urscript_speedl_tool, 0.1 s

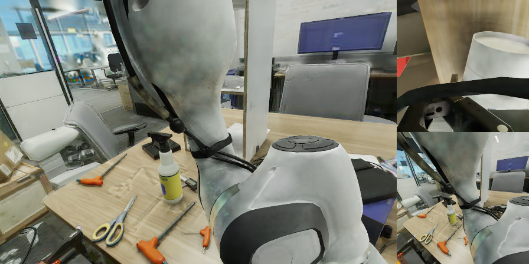R 195 442 131, 23 95 -20, 61 2 80, 77. Camera 486, -3 42 91, 100 8 0

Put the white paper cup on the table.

speedl(in_tool([0.000, 0.001, 0.024, 0.02, -0.01, 0.00]), a=5)
rq_move(24)
